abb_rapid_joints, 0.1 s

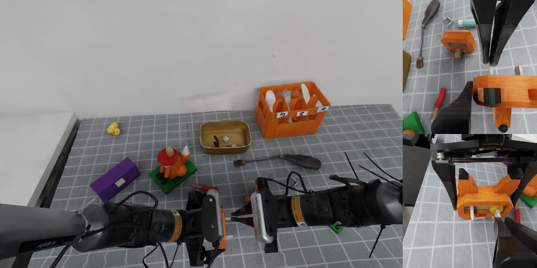R joints 35 98 -26 -64 -40 5, 203 -23 104, 14 78 -61, 97 2 24, 3. L joints -41 93 -26 59 -23 -16, 188 23 87, 20 -64 -74, -97 -2 -24, 82. Camera 11 42 616, 66 2 -75, -1 -100 -3
T_ROB_R: MoveAbsJ [34.5,97.7,-26.3,-64.1,-39.6,5.2], vmax, fine, tool0;
T_ROB_R: g_MoveTo 3.5;
T_ROB_L: MoveAbsJ [-40.8,93.2,-26.0,58.8,-22.9,-15.7], vmax, fine, tool0;
T_ROB_L: g_MoveTo 82.0;

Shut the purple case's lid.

T_ROB_R: MoveAbsJ [36.7,98.7,-27.4,-61.6,-39.4,4.5], vmax, fine, tool0;
T_ROB_R: g_MoveTo 0.0;
T_ROB_L: MoveAbsJ [-40.7,93.1,-26.0,58.8,-23.3,-15.5], vmax, fine, tool0;
T_ROB_L: g_MoveTo 41.3;
